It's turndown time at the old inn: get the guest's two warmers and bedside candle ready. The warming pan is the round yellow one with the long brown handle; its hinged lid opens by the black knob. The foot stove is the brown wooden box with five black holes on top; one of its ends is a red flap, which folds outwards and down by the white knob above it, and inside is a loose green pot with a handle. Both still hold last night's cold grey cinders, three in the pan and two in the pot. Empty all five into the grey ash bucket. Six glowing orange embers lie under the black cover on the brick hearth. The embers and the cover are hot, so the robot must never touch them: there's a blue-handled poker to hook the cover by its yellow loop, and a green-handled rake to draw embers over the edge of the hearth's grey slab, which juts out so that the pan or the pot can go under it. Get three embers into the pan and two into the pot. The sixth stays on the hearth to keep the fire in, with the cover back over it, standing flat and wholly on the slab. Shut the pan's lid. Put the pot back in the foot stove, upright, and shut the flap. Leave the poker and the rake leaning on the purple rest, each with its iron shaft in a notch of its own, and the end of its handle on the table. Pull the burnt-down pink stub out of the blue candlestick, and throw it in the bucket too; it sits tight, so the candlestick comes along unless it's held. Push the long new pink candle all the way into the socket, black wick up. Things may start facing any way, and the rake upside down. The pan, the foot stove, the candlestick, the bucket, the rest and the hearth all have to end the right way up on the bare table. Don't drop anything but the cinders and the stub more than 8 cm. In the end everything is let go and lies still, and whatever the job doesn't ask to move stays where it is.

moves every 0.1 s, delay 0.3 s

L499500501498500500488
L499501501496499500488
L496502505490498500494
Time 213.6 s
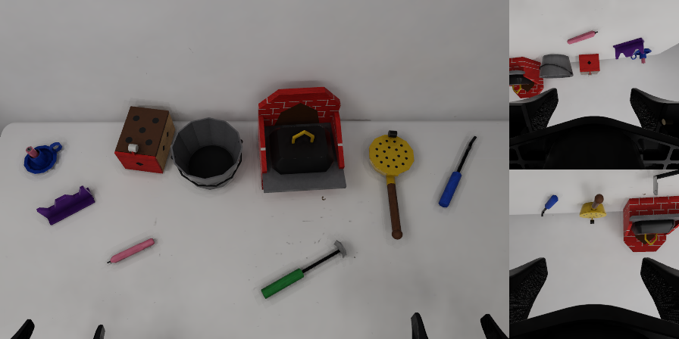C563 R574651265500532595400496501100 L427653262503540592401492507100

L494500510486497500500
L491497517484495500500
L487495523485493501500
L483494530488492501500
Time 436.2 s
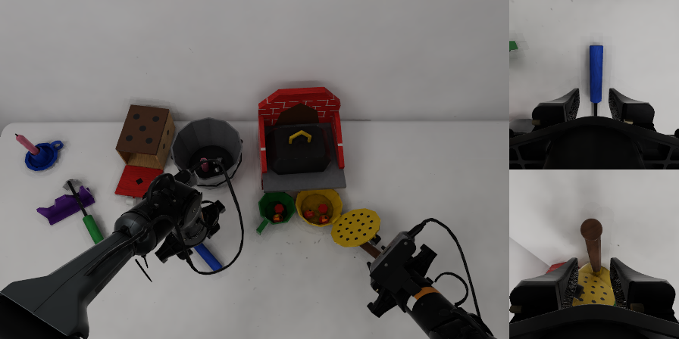C563 R558676294483574565436542436033 L470682302501600500426501433040

R501502499 L502496499
R501502500 L501498500
R501501500
hold
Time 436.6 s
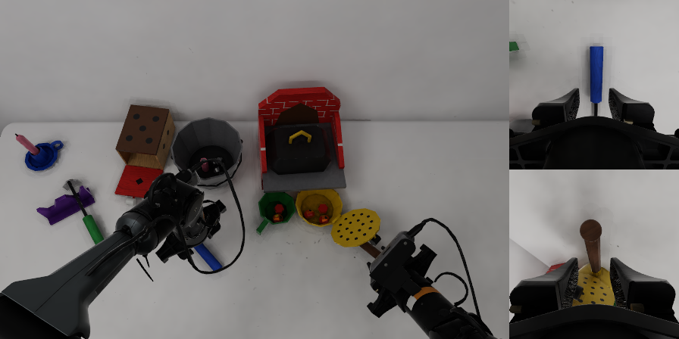C563 R558677294484574565436542436033 L471681301500600500426500432040

hold
hold
hold
L500502500
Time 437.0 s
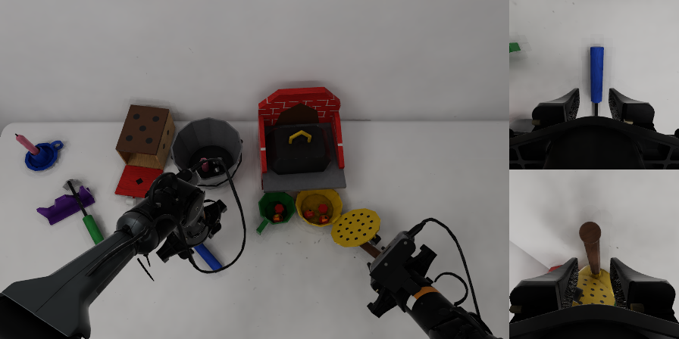C563 R558677294484575564435541436033 L471681301500600500426500432040

L499505500
L499513499
L498521499
L497525498
L497525498
L498518499
L499512499
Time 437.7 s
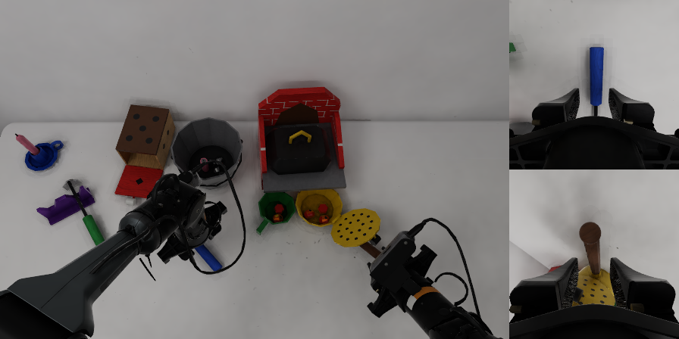C563 R558677294484575564435541436033 L471685301500600499426499432040

L499507499
L499505499
L499504498
L498504498
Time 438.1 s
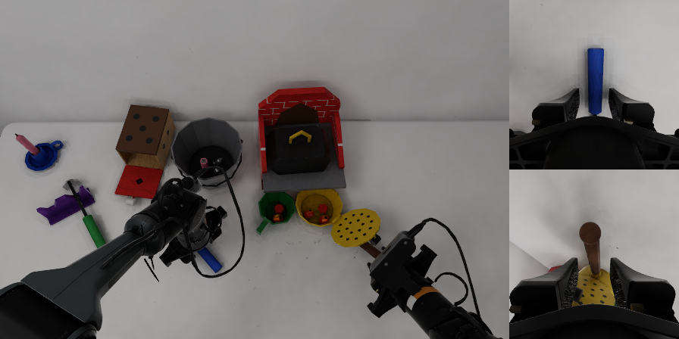C563 R558677294484575564435541436033 L471689301500600499426500432040

L499504498500501500460
L499502499500501499460
L500501500500501499475
L500500500500500500483
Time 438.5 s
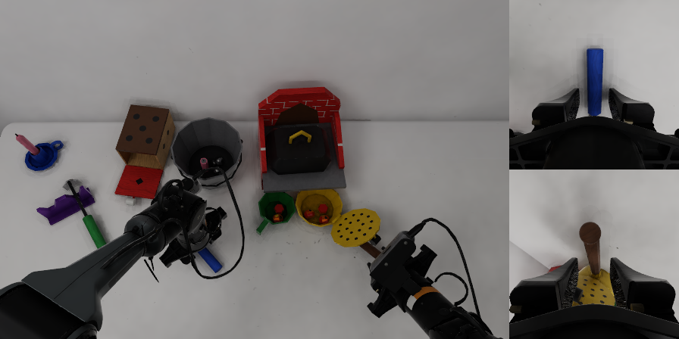C563 R558677294484575564435541436033 L470690301500600499427499432025

L500500500500500500483
L499500500500500500483
L499496500
L500492500
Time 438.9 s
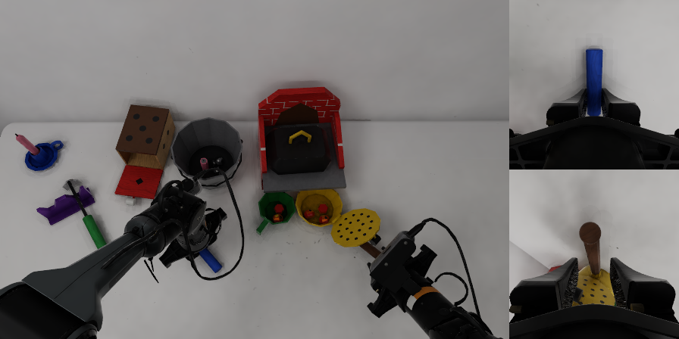C563 R558677294484575564435541436033 L470690301500600500426500433018

L500480499
L500468499
L500466500
L501470502
L501480503
L501486503
L501490503
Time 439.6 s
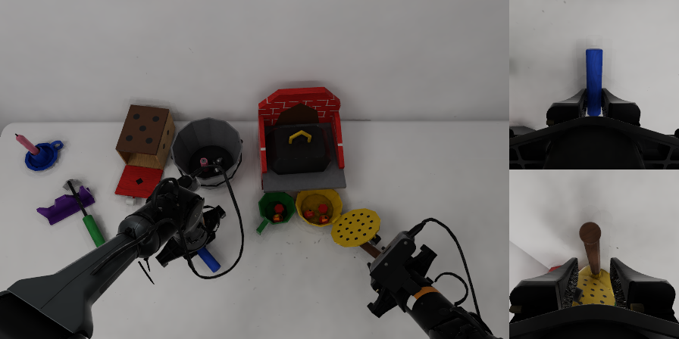C563 R558677294484575564435541436033 L470683300500600499426499433018

L502490503
L502490504
L502490504
L502492503
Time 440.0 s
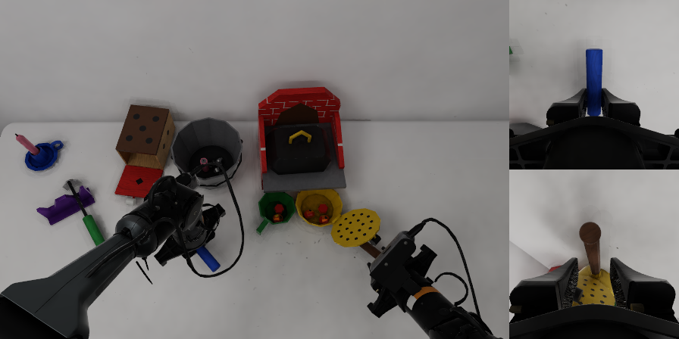C563 R558677294484575564435541436033 L470682300500600499426499433018

L501495502
L500498500
hold
hold
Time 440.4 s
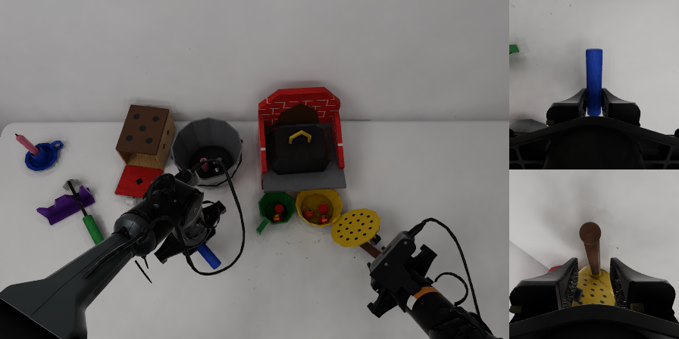C563 R558677294484575564435541436033 L471680301500600500426500433018

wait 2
L497499500
L494499500
L483496501501502500490
L472494501501503500490
L463494500502504501490
L460495499502504501490
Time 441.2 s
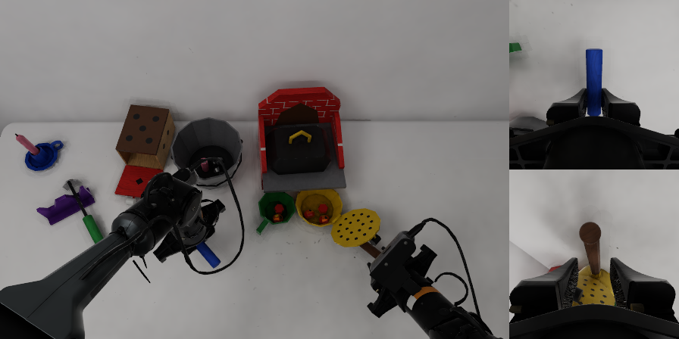C563 R558677294484575564435541436033 L469679301501600501425501433018

L459496500503504501490
L459496501504505501490
L458497502504505502490
L458498502504505502490
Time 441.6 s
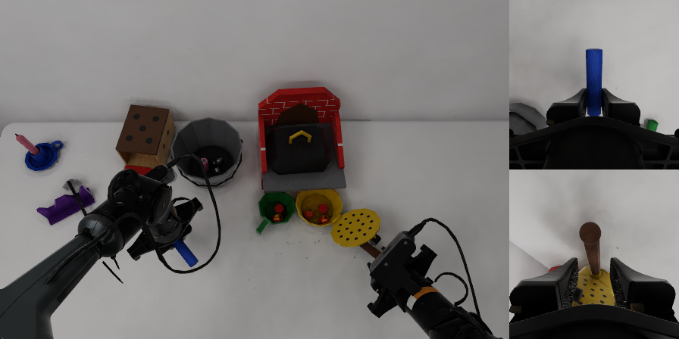C563 R558677294484575564435541436033 L457675301501600502423502436018

L458499502504504502490
L458500502504504502490
L458501502504504503490
L457502502503504503490
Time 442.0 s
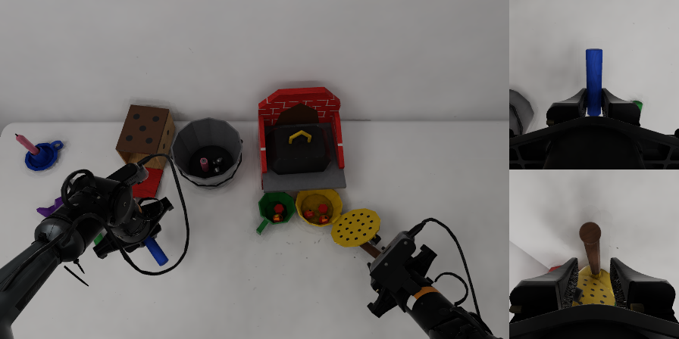C563 R558677294484575564435541436033 L444673302500600505421503439018

L457504502503504503490
L457505502503504504490
L458506501503504504490
L458507501502504504490
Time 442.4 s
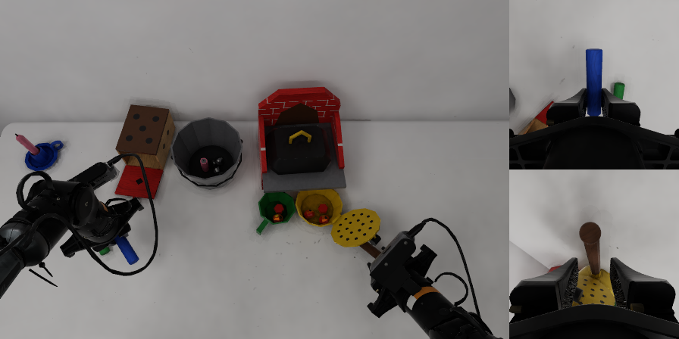C563 R558677294484575564435541436033 L430673302498600509419504441018

L460508501502503504490
L465508501501503503490
L471509501500503503490
L476511500500503502490
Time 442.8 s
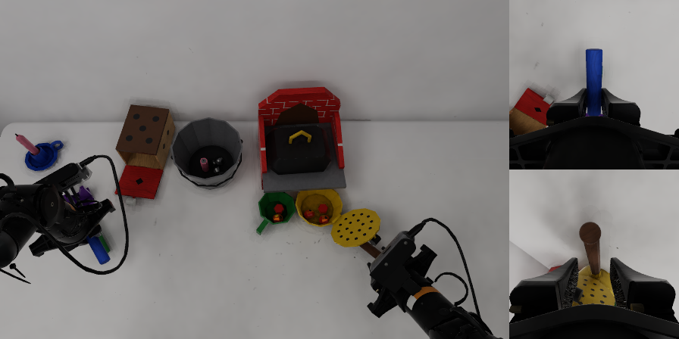C563 R558677294484575564435541436033 L418674303496599511418503444018

L481510501500503502490
L484509502
L487508501
L488507501
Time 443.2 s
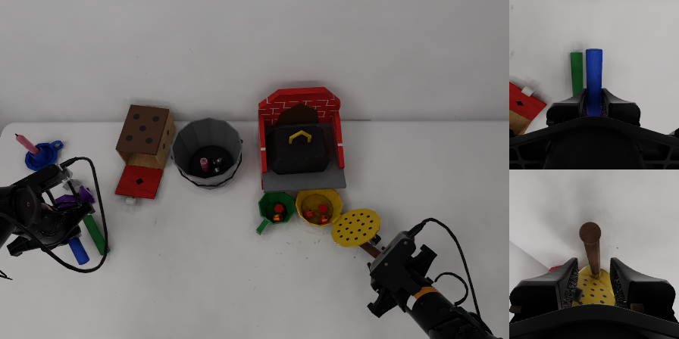C563 R558677294484575564435541436033 L409675303494599512416501446018

L489507502500501501490
L490507503
L490506503501501502490
L492505504
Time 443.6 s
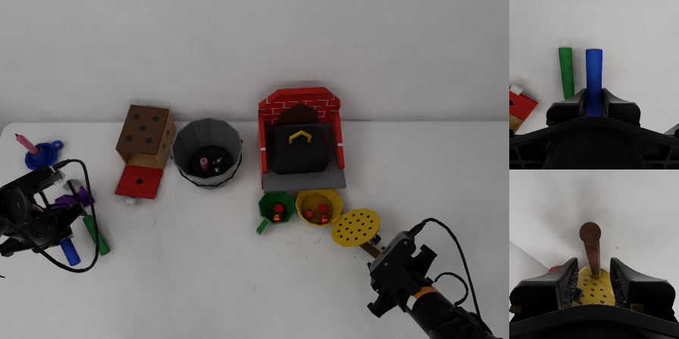C563 R558677294484575564435541436033 L405676303493599511415500447018

L494504504
L496504503
L497504503
L498504503
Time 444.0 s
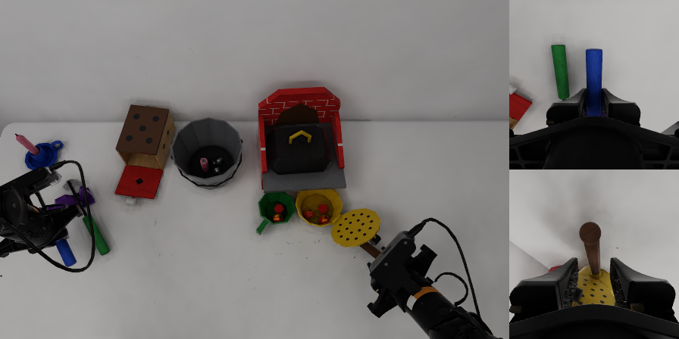C563 R558677294484575564435541436033 L403676303492599512415500447018

L498504503
L498503502
L499502501
hold
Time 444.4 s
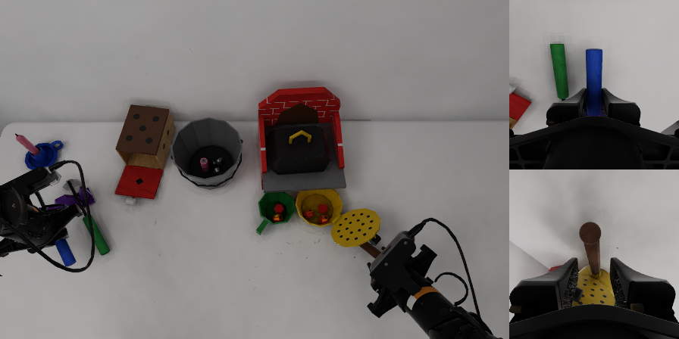C563 R558677294484575564435541436033 L403677303492599512415499447018

hold
hold
hold
L500504499
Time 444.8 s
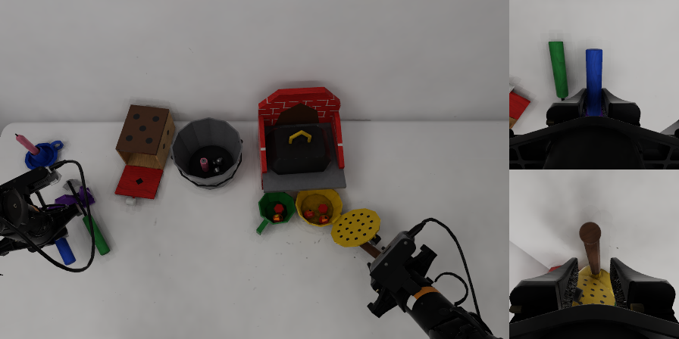C563 R558677294484575564435541436033 L402677304492599513415499447018

L500507500
L500513500
L500516499
L501517498
L501514498499501499490
L501512498
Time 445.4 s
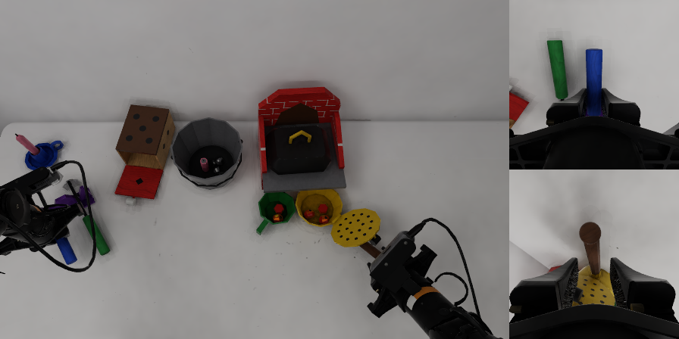C563 R558677294484575564435541436033 L402680304492599513415500447018

L501511498
L502511498
L502511498
L502508497
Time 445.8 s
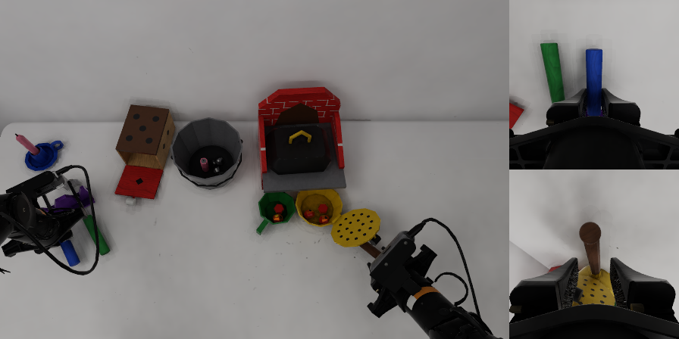C563 R558677294484575564435541436033 L402684305492599513414499449018

L502506497
L502505497
L502504498
L502503497
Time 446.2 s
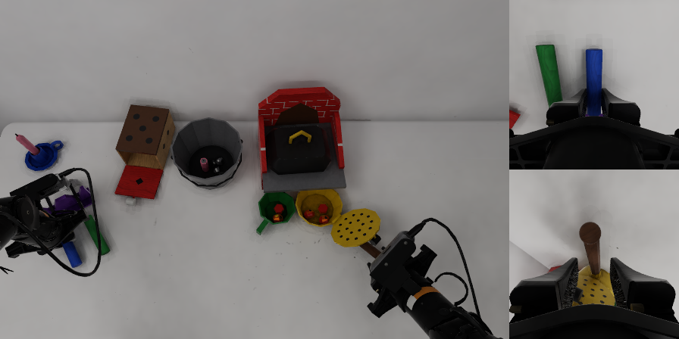C563 R558677294484575564435541436033 L402686304492599513414499449018

L502502497
L502502497
L502502497500499499514
L502501498500499499514
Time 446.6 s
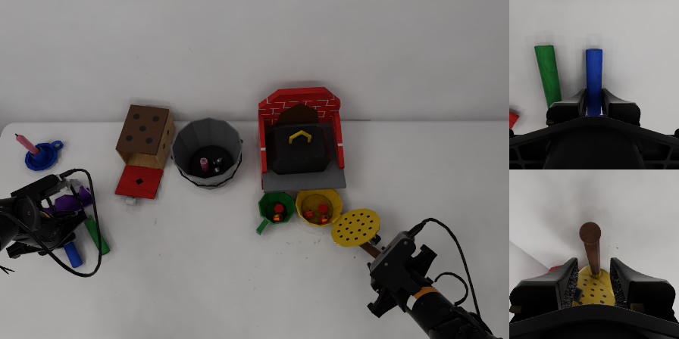C563 R558677294484575564435541436033 L402687304492599513414499449018

L502501498499499500511
hold
hold
hold
hold
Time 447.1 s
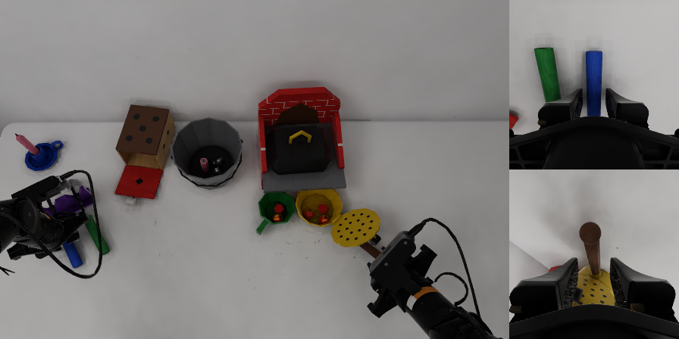C563 R558677294484575564435541436033 L402688304492599512414499448031

hold
hold
hold
hold
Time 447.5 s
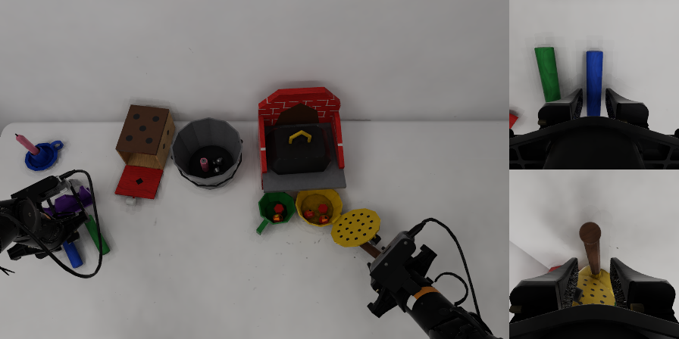C563 R558677294484575564435541436033 L402688304492599512415500448031

hold
hold
hold
R499502502
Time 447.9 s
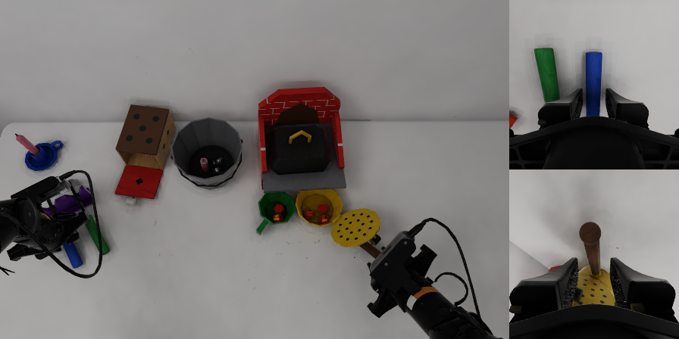C563 R558677294484575564435541436033 L402688304492599512415499448031

R499504504
R497511510
R496516516
R495517518
R495515517
R496510512
R497506508
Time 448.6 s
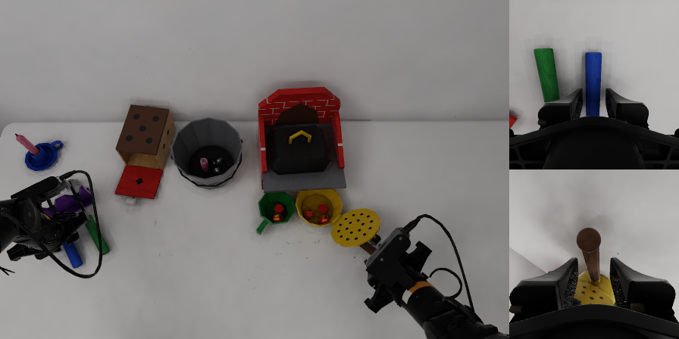C563 R557682297484576563435540435033 L402688304492599512415499448031

R497503504
R498501502
R498501502
R498501502
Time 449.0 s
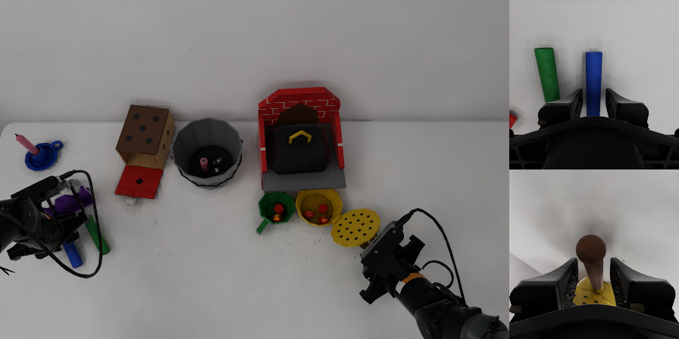C563 R557684300484575564435541436033 L402687304492599512415499448031

R498500502501500500467
R499500501501500500467
R499500500501501500481
R500499501500501500484
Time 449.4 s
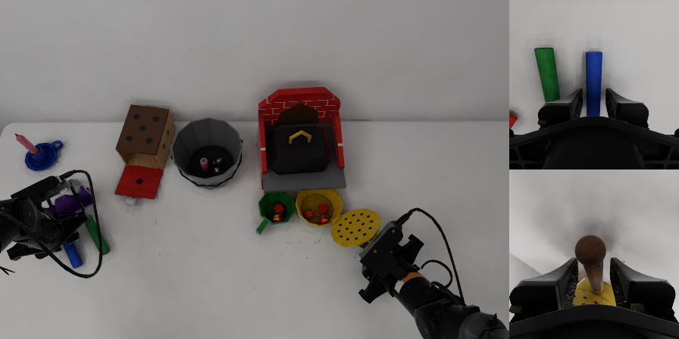C563 R557685300484575564435541436020 L402687304492599512415499448031

R500499500500501500484
R500499500500500500484
R501498500
R501497500
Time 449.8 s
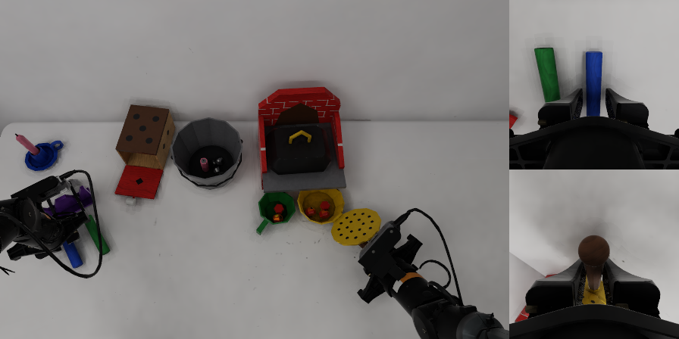C563 R556685300484575564435541436017 L402687304492599512415499448031

R500495493500503500490
R500494487500505501490
R500494476500510501490
R501495471501512501490
R501495478502509500490
R503496481502509500490
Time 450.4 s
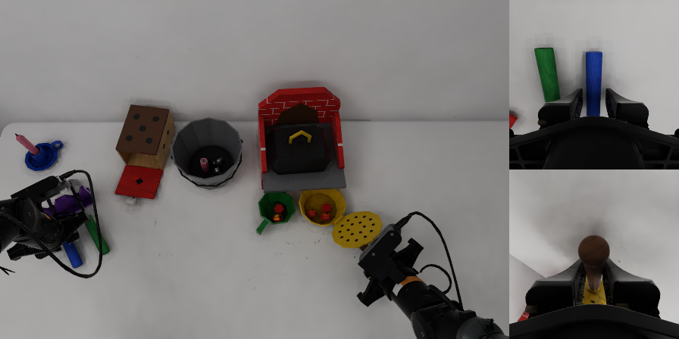C563 R556685296487576564432540439017 L402687304492599512415499448031

R502495483502508500490
R502495483502508500490
R502495486502507500490
R502495492503505500490
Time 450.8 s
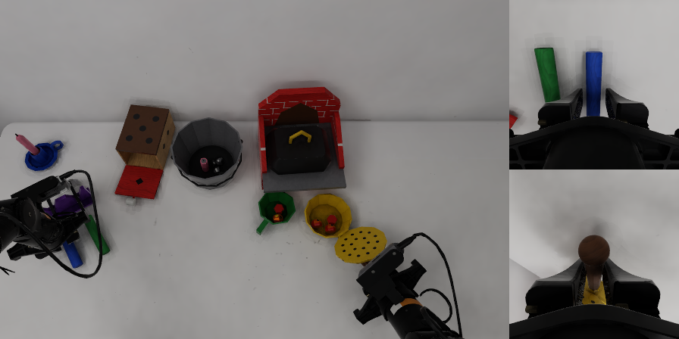C563 R556685288494577564426540446017 L402687304492599512415499448031

R502496494503504501490
R502497494503503501490
R501498494502504501490
R501498493502504501490
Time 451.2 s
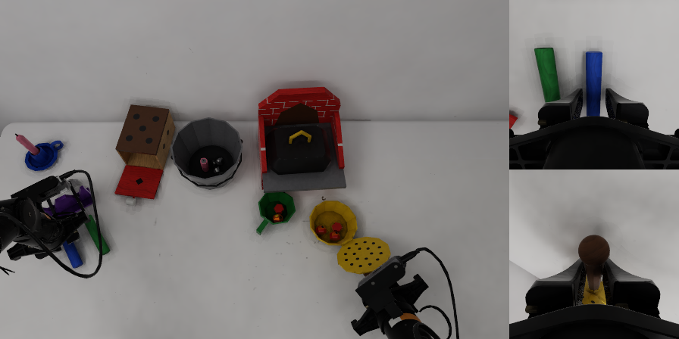C563 R557684284499576564423541451017 L402687304492599512415499448031

R501498495502504501490
R502499497502502500490
R502500499
R502499500
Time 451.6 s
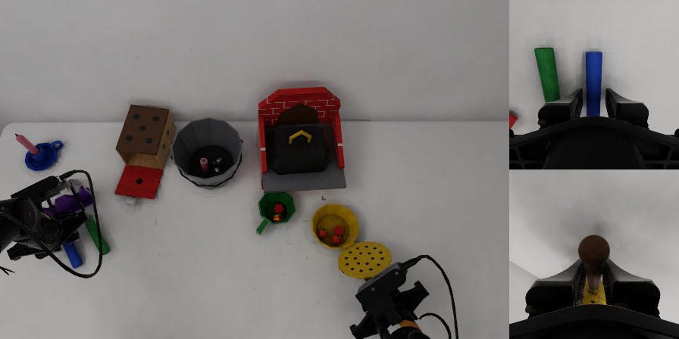C563 R556685282501576565422541453017 L402687304492599512415499448031

R501499501
hold
hold
R501499501501501500520
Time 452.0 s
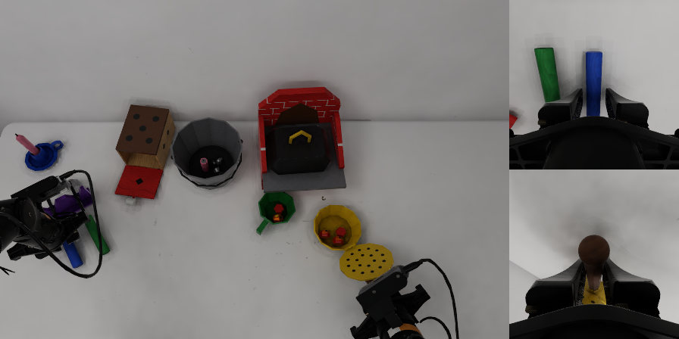C563 R557685281502576565421541454017 L402687304492599512415499448031

R501499501501500500520
R500499500501500500515
R500501498
R500503497
